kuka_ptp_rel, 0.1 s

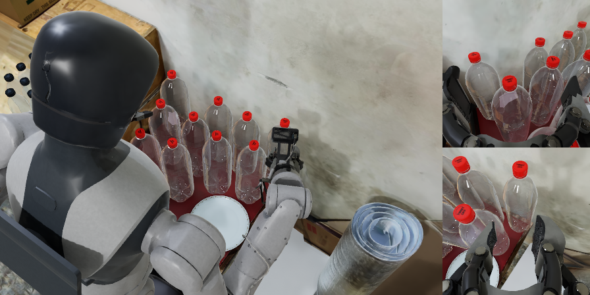R joints -84 -73 106 -128 -49 -23 69, 452 -238 354, 79 43 -44, 47 -88 -1, 47. L joints 123 -68 -100 -140 65 -15 -7, 364 205 389, 91 -42 -2, -42 -91 -2, 113. Camera -210 -459 1356, 47 31 -82, 55 -83 0

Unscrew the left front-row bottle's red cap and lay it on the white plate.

R: PTP_REL {A1 0.76, A2 0.81, A3 -1.40, A4 -0.62, A5 1.00, A6 1.24, A7 -0.15}
R: GRIP(45.8)
L: PTP_REL {A1 1.70, A2 -1.19, A3 1.55, A4 0.20, A5 2.63, A6 0.49, A7 3.22}
L: GRIP(111.7)
